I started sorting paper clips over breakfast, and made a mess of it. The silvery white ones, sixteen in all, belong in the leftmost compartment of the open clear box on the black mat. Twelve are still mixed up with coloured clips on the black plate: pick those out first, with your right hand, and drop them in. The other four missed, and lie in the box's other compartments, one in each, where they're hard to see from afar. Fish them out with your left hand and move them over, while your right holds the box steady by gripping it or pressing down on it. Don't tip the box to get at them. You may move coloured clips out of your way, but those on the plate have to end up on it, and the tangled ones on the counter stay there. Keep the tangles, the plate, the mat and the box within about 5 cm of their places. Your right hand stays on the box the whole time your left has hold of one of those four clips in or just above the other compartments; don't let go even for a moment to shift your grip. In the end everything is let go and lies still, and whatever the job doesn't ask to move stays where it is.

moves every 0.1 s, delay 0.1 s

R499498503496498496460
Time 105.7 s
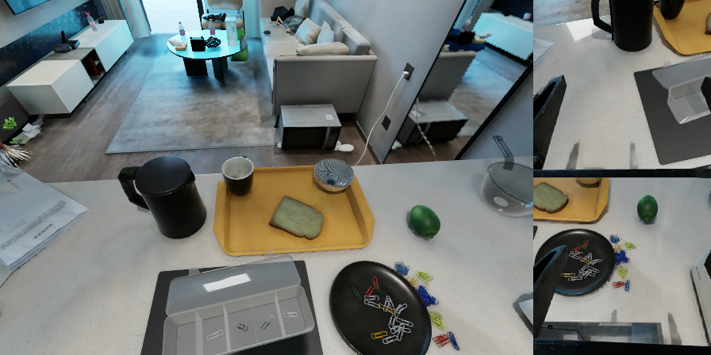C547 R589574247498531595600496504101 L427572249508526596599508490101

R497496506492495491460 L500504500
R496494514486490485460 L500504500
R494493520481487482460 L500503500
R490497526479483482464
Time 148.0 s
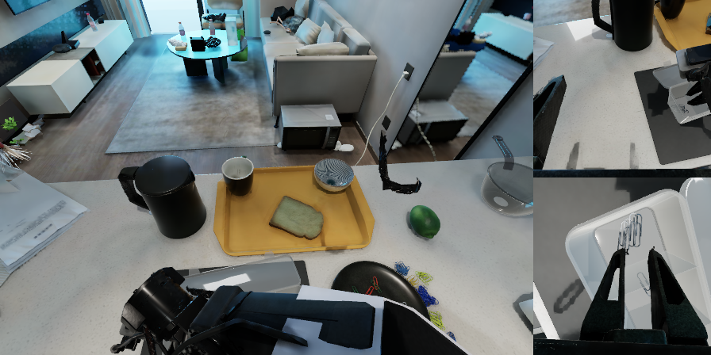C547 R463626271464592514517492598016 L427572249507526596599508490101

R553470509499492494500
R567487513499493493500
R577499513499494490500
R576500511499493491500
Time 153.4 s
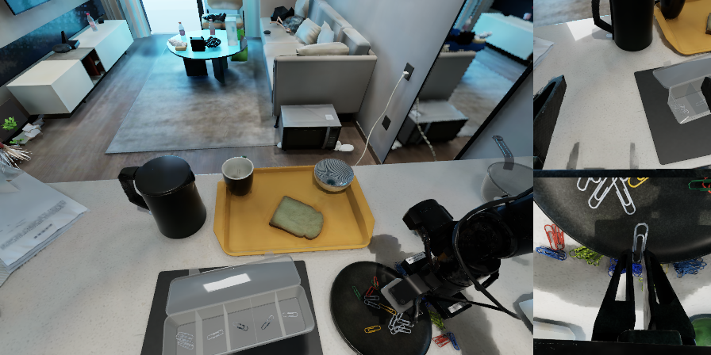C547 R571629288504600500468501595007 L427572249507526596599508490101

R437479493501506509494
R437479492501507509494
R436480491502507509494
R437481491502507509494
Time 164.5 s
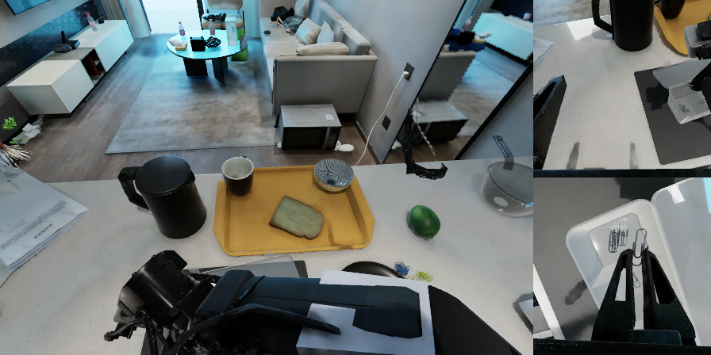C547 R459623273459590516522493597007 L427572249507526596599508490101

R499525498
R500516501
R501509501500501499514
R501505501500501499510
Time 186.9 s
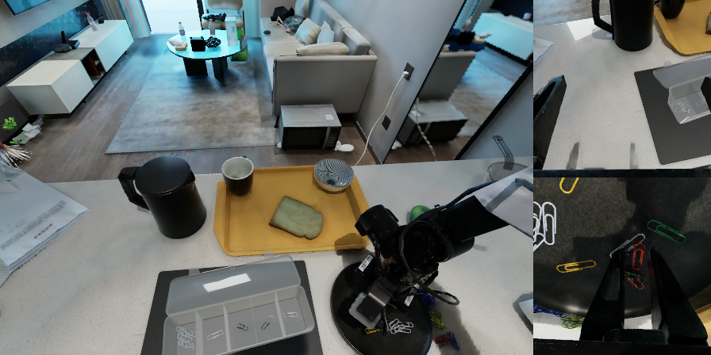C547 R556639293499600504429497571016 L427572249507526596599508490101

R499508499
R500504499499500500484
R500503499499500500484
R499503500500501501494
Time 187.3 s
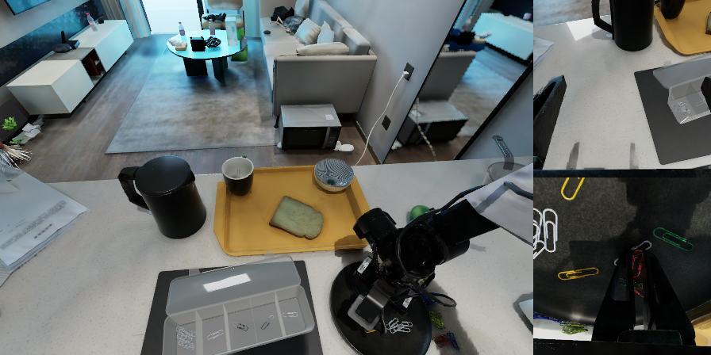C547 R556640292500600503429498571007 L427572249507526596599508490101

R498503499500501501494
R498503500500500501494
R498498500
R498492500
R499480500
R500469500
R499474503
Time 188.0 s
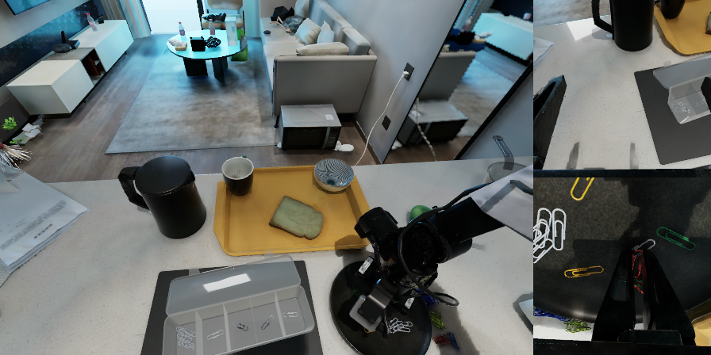C547 R556636292500600501429499571007 L427572249507526596599508490101

R498487503
R499496500
R500498498
R500498498
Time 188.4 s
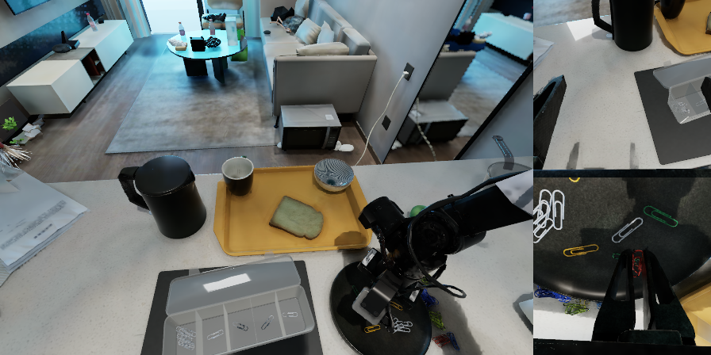C547 R556632293499600504430496571007 L427572249507526596599508490101

R500498499
R500498499
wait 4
R497501492499500500495
R494502485
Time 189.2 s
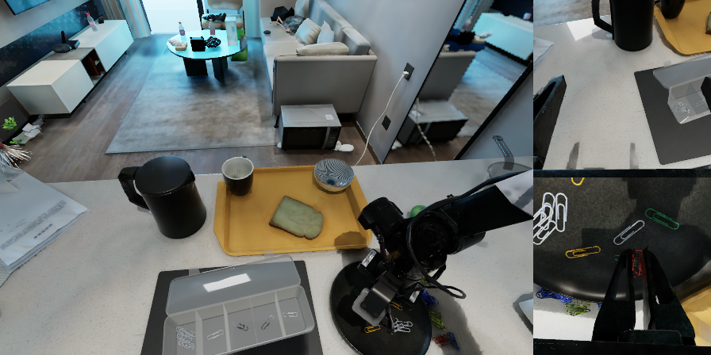C547 R555632292499600502430498571007 L427572249507526596599508490101

R489506476497499501495
R487509471497500501495
R491512479
R496513489
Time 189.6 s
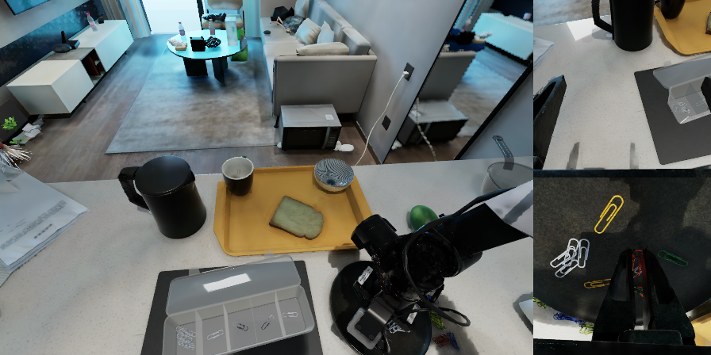C547 R551635282498600499430499571007 L427572249507526596599508490101

R500512498
R501511499
R501508499
R501506500
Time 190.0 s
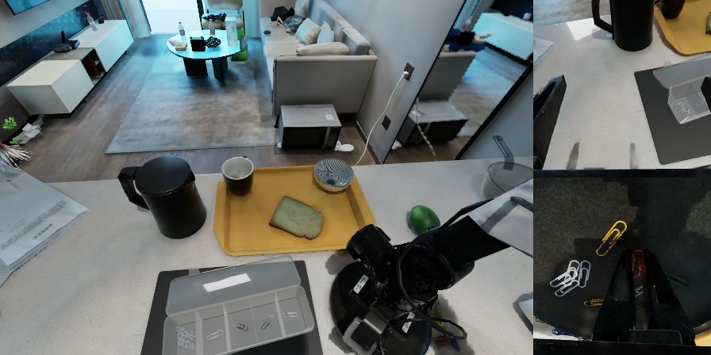C547 R551639282498600499430499571007 L427572249507526596599508490101

R502504500500500500514
R501502501500500500510
R502501501500500500506
R501501501
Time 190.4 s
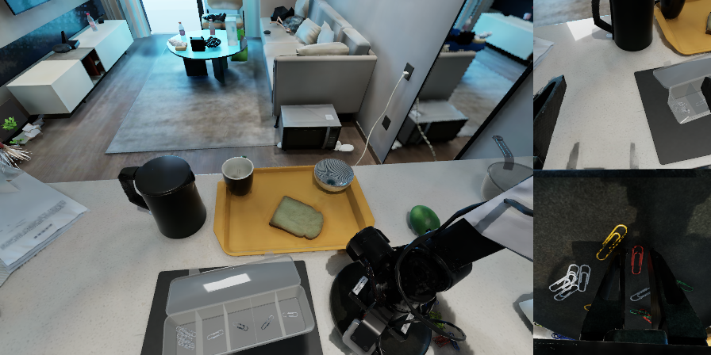C547 R551639282498600500430499571016 L427572249507526596599508490101

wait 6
R500495500
R500490500
R502486503500506500500
R503482508501511500500
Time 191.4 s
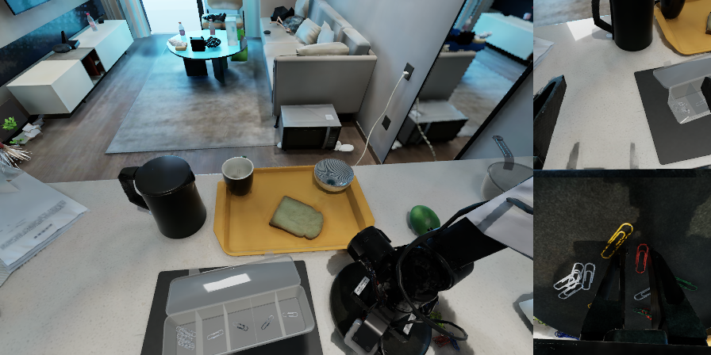C547 R552638281499600498432500573016 L427572249507526596599508490101

R506488512501521500500
R508495514502529500500
R509500514502531500500
R509501513501531499500
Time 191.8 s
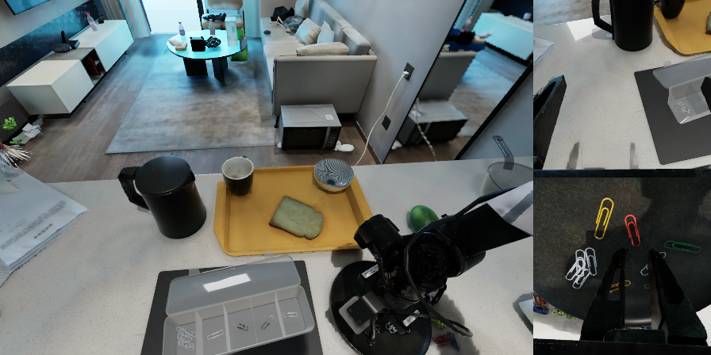C547 R554635286499600500463499593016 L427572249507526596599508490101

R507501513501526499500
R506501510501522499500
R505501506500515499500
R504500504500509500500
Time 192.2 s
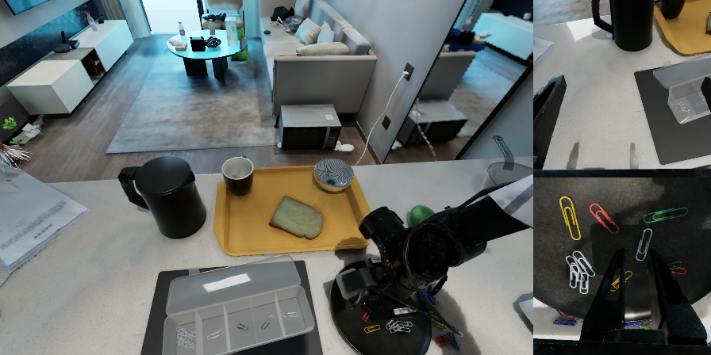C547 R556635290499600502494498600016 L427572249507526596599508490101

R502500502500505500500
hold
hold
hold
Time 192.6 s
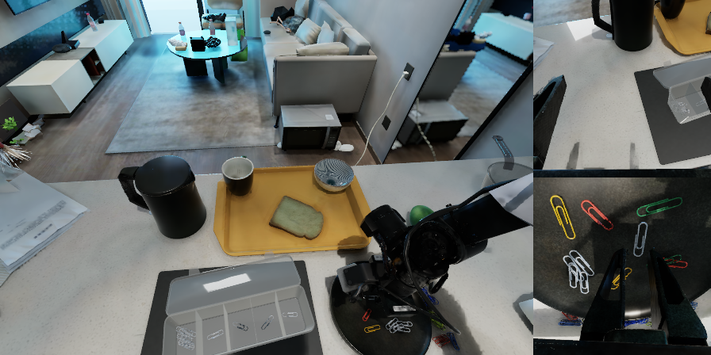C547 R557635290499600502498498600016 L427572249507526596599508490101

R500505502
R500511503
R501513502
R501512501
R500509500
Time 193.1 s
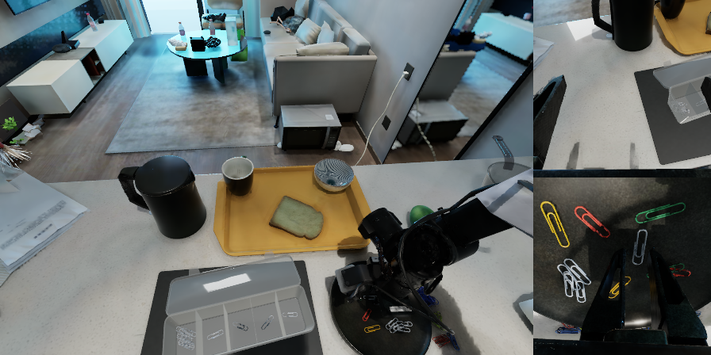C547 R557639291500600502499498600016 L427572249507526596599508490101

R500507500
R500504500500500500485
R500502500500500500485
R500502498500500499494
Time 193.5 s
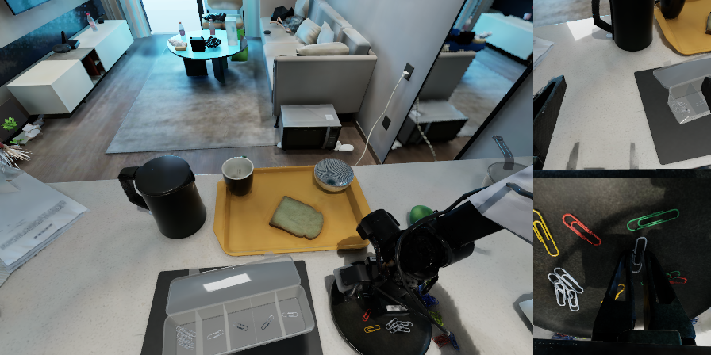C547 R557640292499600503499497600007 L427572249507526596599508490101

R501502498500500499494
R501502497499500500494
R501497497
R501492497
R500480498
R499469501
R498474505
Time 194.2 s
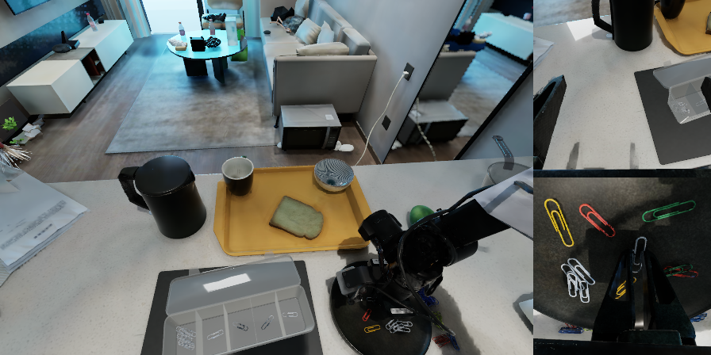C547 R558636289501600499499501600007 L427572249507526596599508490101

R497486507503500501494
R498495504
R498497502
R498498502
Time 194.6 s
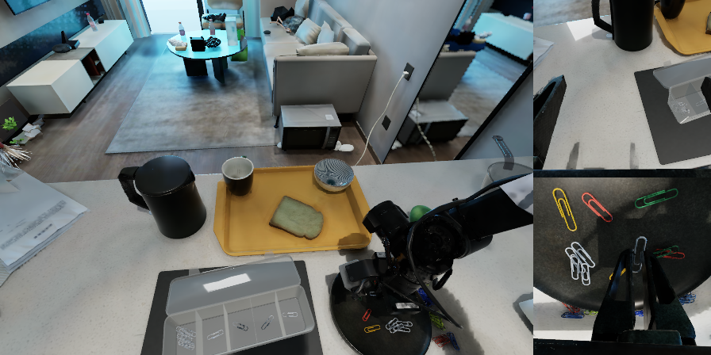C547 R558633291500600501499499600007 L427572249507526596599508490101

R498498502
R499498502
R499498502
R499499502
R500499501
hold
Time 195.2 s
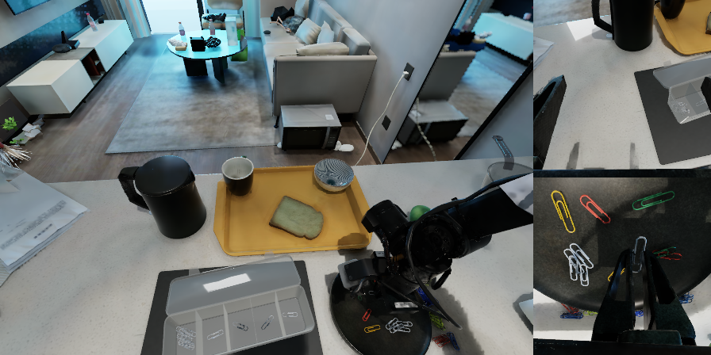C547 R557632291500600502499498600007 L427572249507526596599508490101

hold
R490494498500501501494
R480487496501502503494
R463476494502501506494
R453469492502502508494
R445470490502502509494
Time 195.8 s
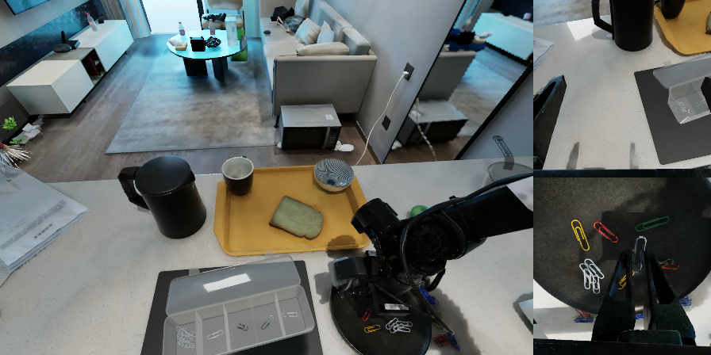C547 R545625289495600503504497600007 L427572249507526596599508490101

R443474488502502509494
R439482486502502509494
R436488484502502509494
R434495483502501508494
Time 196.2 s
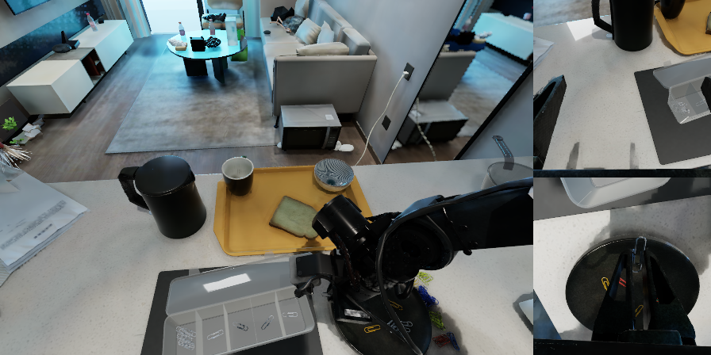C547 R522617284482598507511495599007 L427572249507526596599508490101

R435501482501501507494
R434502482501501508494
R434501483502502508494
R434501482502502508494
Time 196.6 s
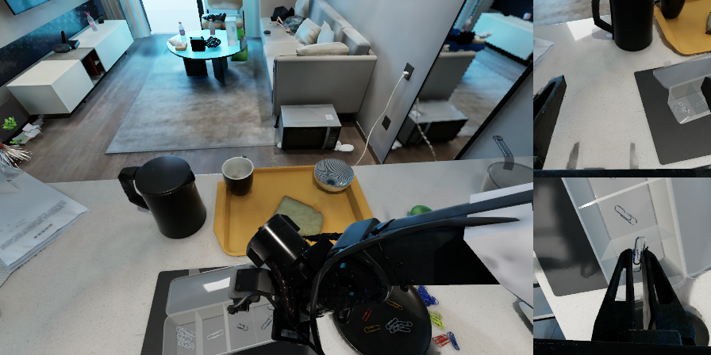C547 R497616278473596510516494598007 L427572249507526596599508490101

R434502481502502508494
R434502482501502508494
R434503482501502508494
R446515485501502506494
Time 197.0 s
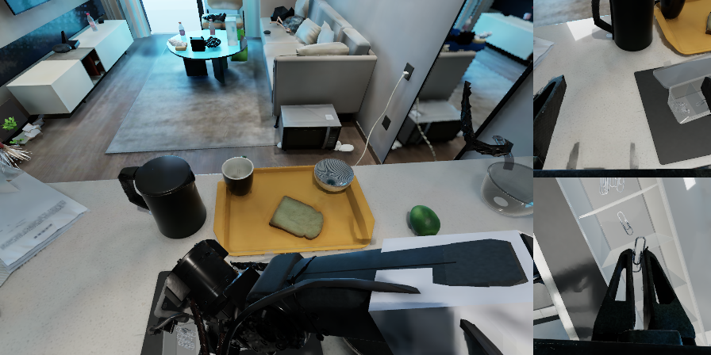C547 R471616272462591514522494597007 L427572249507526596599508490101

R457527487501501504494
R478534492
R492534497
R499524500
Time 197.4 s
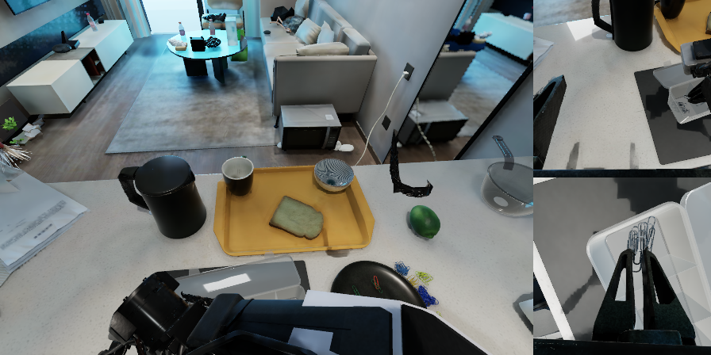C547 R460627268459590515523494597007 L427572249507526596599508490101

R500515502
R501508502500500500514
R501503501500499500510
R502502501500499499506
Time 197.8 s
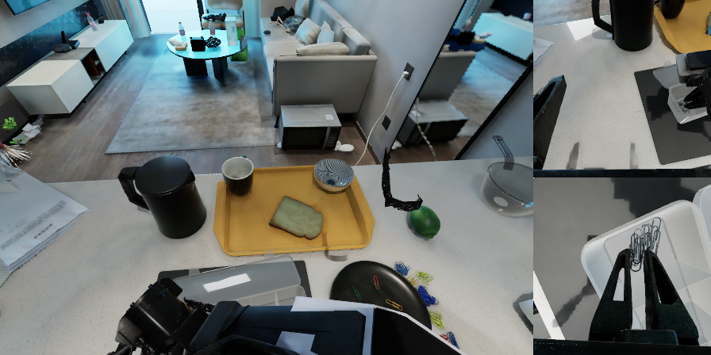C547 R459630269459590516524494597016 L427572249507526596599508490101

R501502501
R501502501
R501502500
R501502500
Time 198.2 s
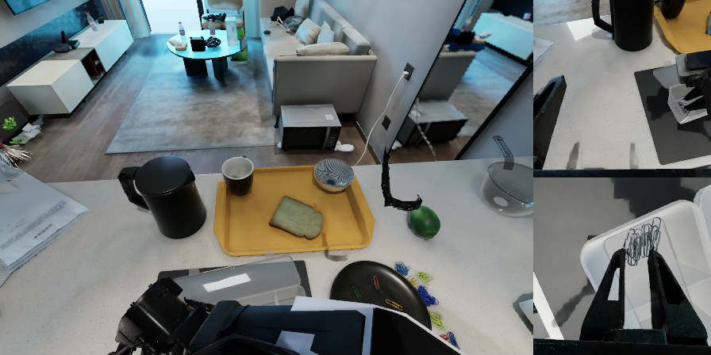C547 R459630269459590516523493597016 L427572249507526596599508490101

hold
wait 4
R501490500500498499500
R502479500500496497500
R515466503500492496484
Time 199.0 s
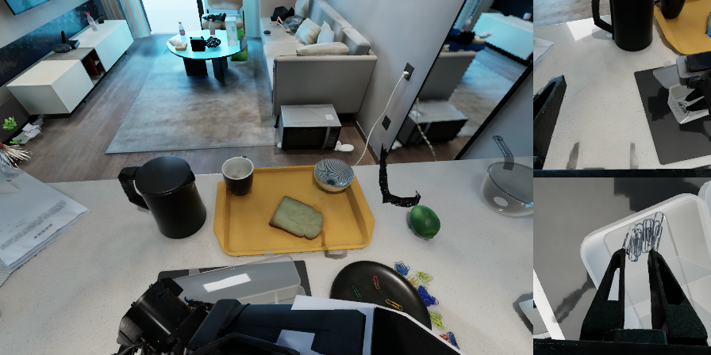C547 R461629268463592514520494598016 L427572249507526596599508490101

R528457506500490496484
R547468509500490495500
R562486513500491494500
R572498512500491492500
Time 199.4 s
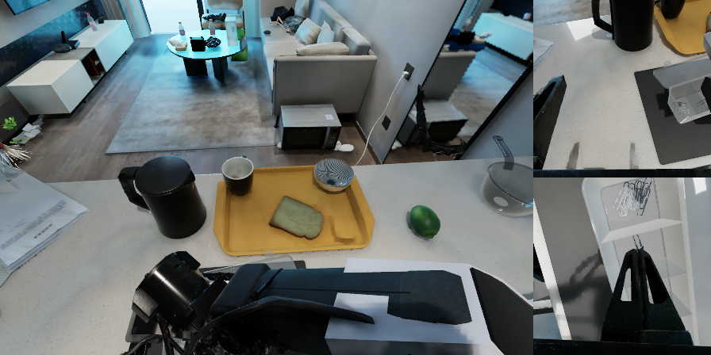C547 R477617271467594509503492600000 L427572249507526596599508490101

R573499511499491491500
R570497510499491492500
R569495512500491494500
R569496511500491494500
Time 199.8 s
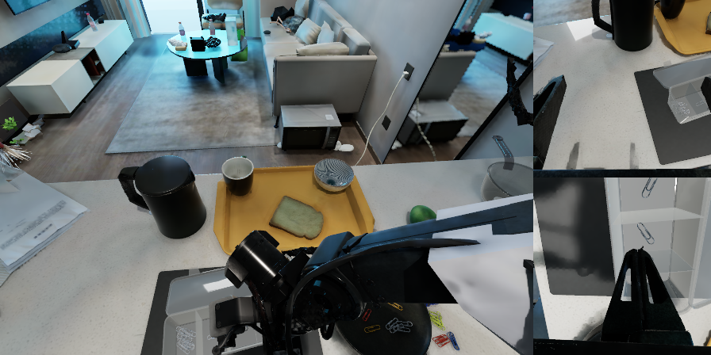C547 R505618274478597503485494599000 L427572249507526596599508490101

R570498511500492493500
R569502511500492493500
R569505510500492493500
R565513509500492492500
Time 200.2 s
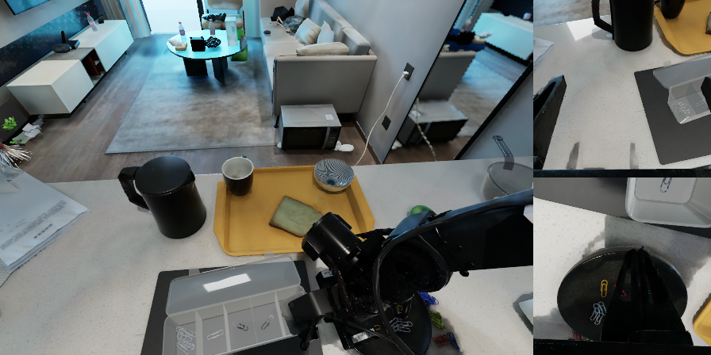C547 R532620278488599500469496595000 L427572249507526596599508490101

R561518508500492492500
R558524507500492493500
R558527506500492492500
R551525505499493493500
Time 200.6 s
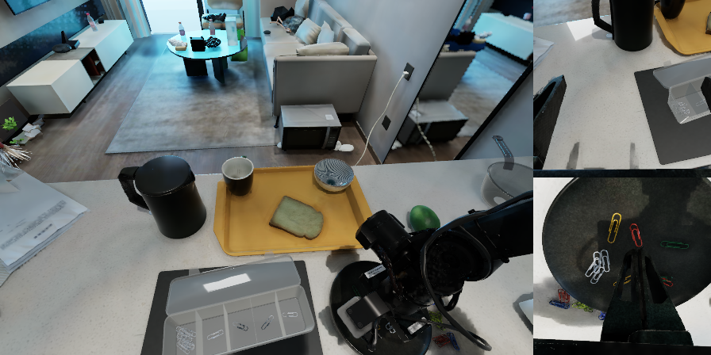C547 R555628281497600500455499589000 L427572249507526596599508490101

R542522503499495494500
R529515503500497496500
R519510501500498497500
R509505501
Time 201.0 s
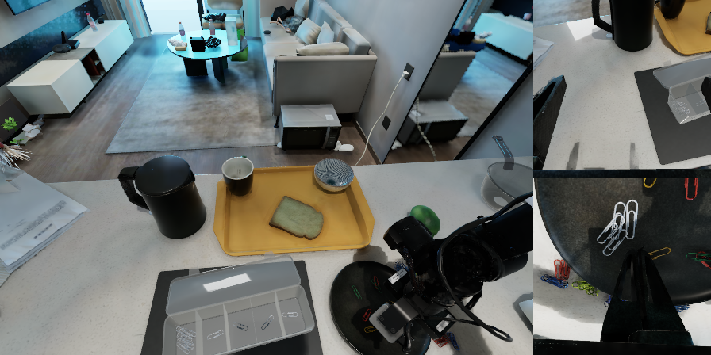C547 R567634282504600499449503586000 L427572249507526596599508490101

R503502501
hold
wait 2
R501507501500499500500
R501513501499499501500
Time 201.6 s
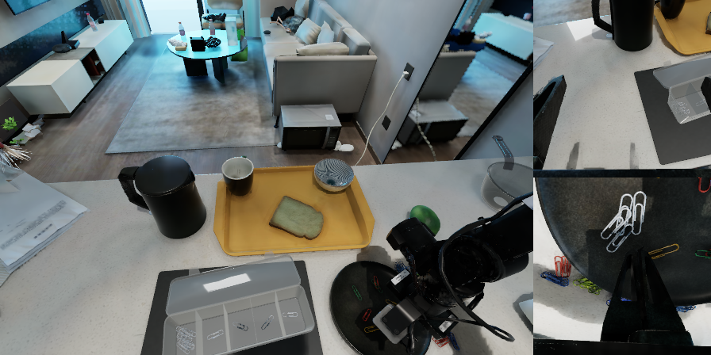C547 R568635283504600499448503585000 L427572249507526596599508490101

R501514500
R500511500
R496506498
R493503496
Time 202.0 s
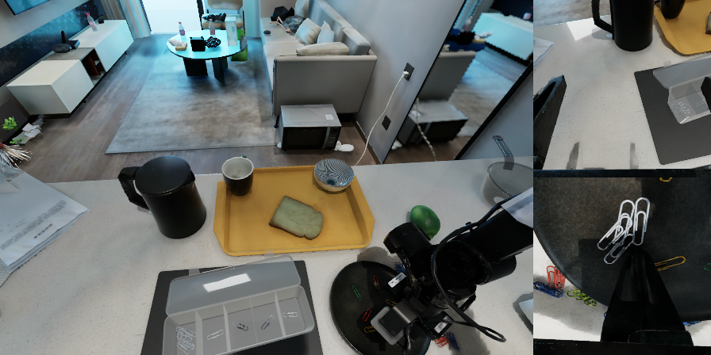C547 R569640283504600498448504585000 L427572249507526596599508490101

R491501495
R489501493
R489501492
R489501491
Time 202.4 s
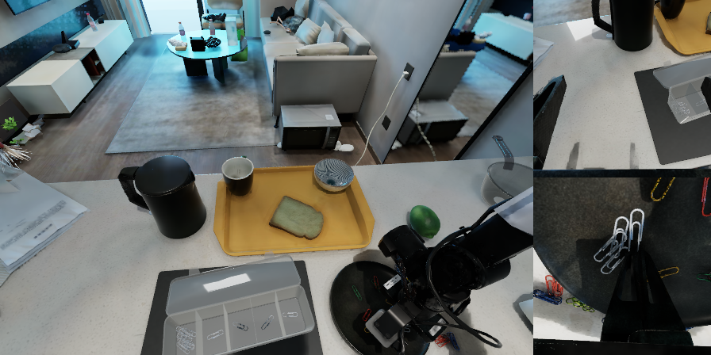C547 R565640281504600499448503585000 L427572249507526596599508490101

R492495493500500501516
R496489495500501501516
R495489495499504501512
R492491496500506501500
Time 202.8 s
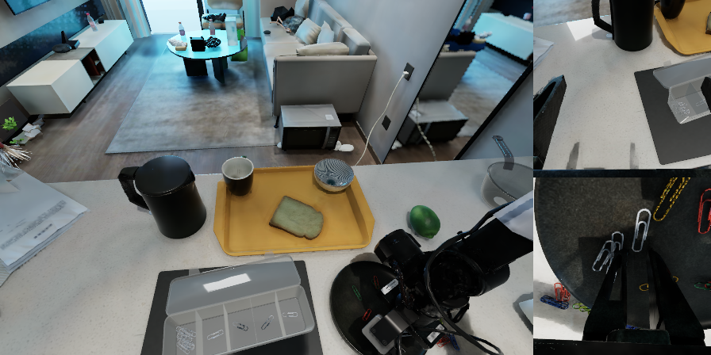C547 R564638279504600498450504587016 L427572249507526596599508490101

R491494496500505501500
R492495496500505501500
R492495496500505502500
R492495496500505502500
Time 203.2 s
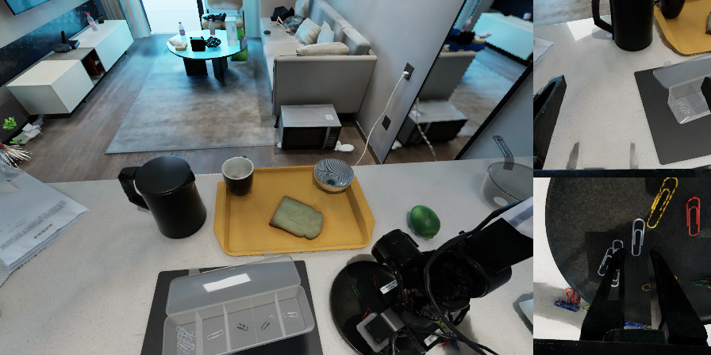C547 R561637277502600497457503590016 L427572249507526596599508490101

R493495496499504501500
R495496497
R497497499
R498498501
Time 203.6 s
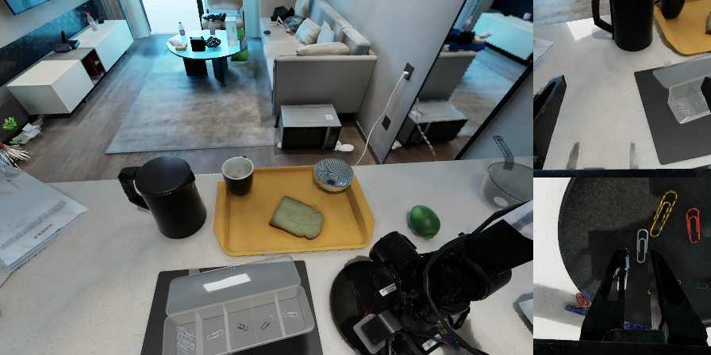C547 R560636276502600496460505592016 L427572249507526596599508490101

R498498501
R498498500
R498498501
R498499500
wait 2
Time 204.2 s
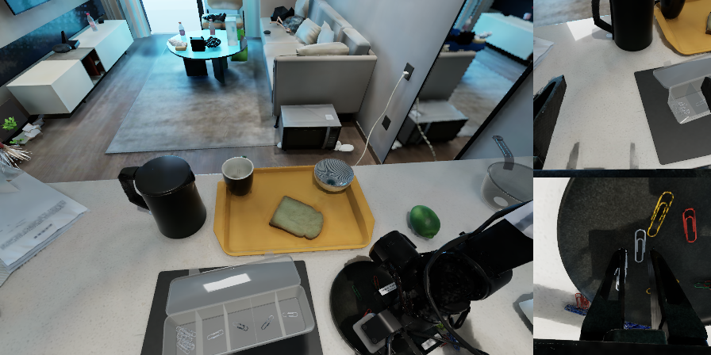C547 R559636276501600496460504592016 L427572249507526596599508490101

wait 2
R499505500501503500500
R498510501501506500500
R499512499500503500500
R501514497
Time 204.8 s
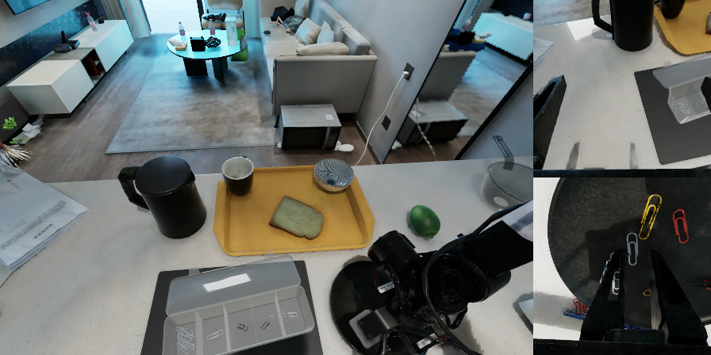C547 R559637277500600498465502594016 L427572249507526596599508490101

R501511498
R502509498
R501506499499500499484
R502504499499500499484
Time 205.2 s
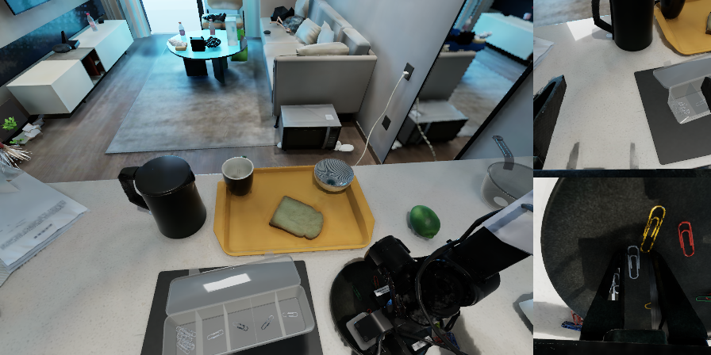C547 R558640277500600498465502594007 L427572249507526596599508490101

R502503498499500499494
R502503497499500499494
R502503497499499499494
R502498498
R501493498
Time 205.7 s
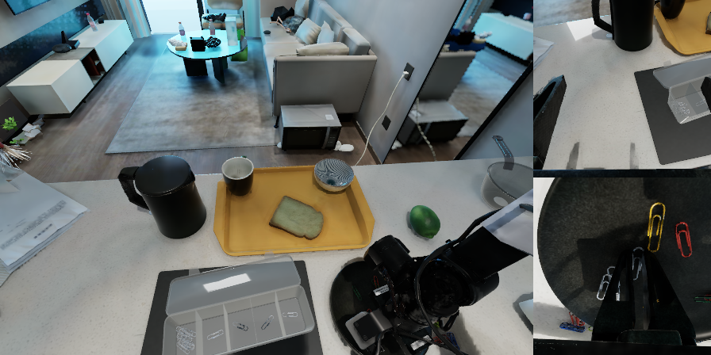C547 R558640277500600498465502594007 L427572249507526596599508490101

R501480499
R500469502
R498476505
R498489505
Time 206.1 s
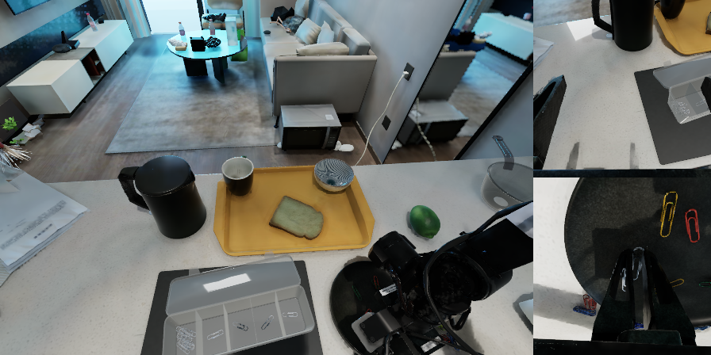C547 R559632276501600497465503593007 L427572249507526596599508490101

hold
hold
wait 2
R490493501500502502494
R479487502501504504494
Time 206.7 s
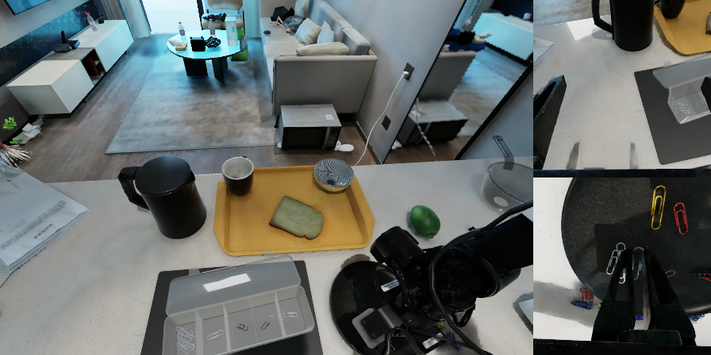C547 R558632276501600496466504594007 L427572249507526596599508490101

R463477505502506506494
R451469507502508508494
R443469507503508510494
R441473505503508510494
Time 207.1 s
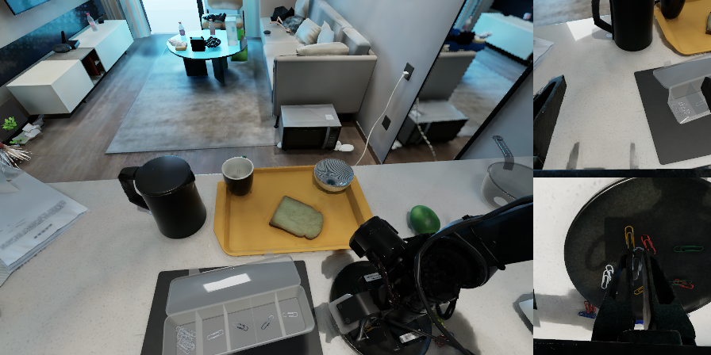C547 R541622278492600499479500598007 L427572249507526596599508490101

R437483500502508509494
R433490497502508509494
R432498493501507508494
R433500492501507508494
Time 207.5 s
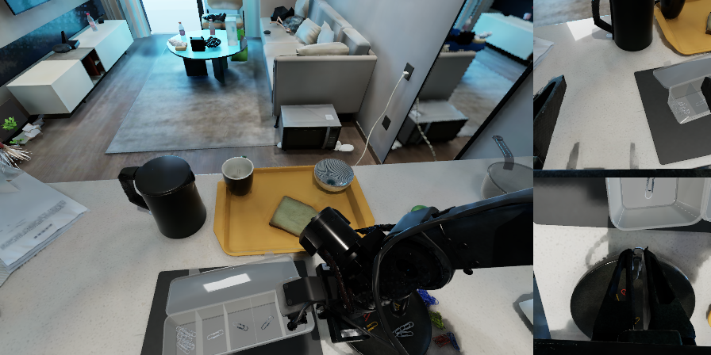C547 R516616278479598503494495600007 L427572249507526596599508490101

R432501492502507508494
R432501492502508508494
R431501492502508509494
R432501493502508509494
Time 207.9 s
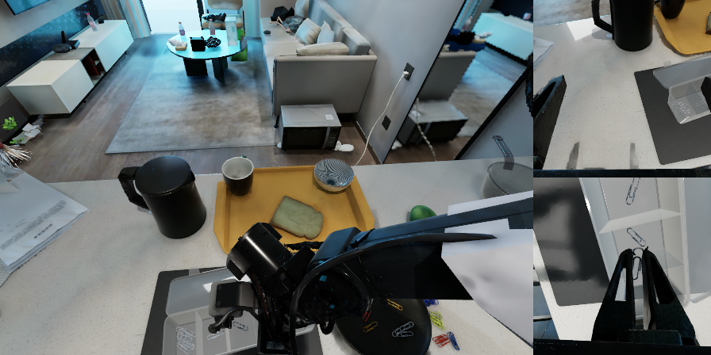C547 R490616276470595509508493599007 L427572249507526596599508490101

R432502492501508508494
R432502492501508508494
R443515493501506506494
R455527494501504504494
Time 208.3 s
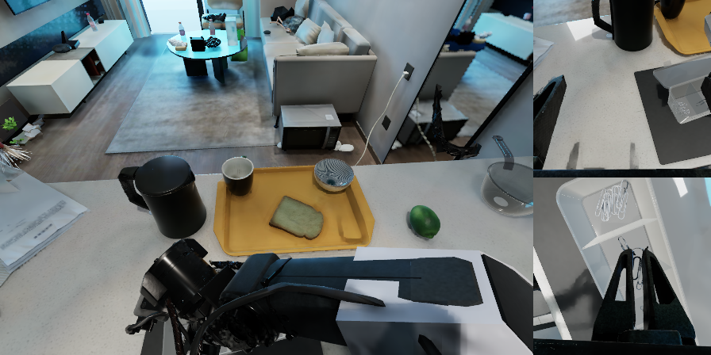C547 R464617274460590515521493597007 L427572249507526596599508490101

R477533496
R492533498
R499523500
R500514503
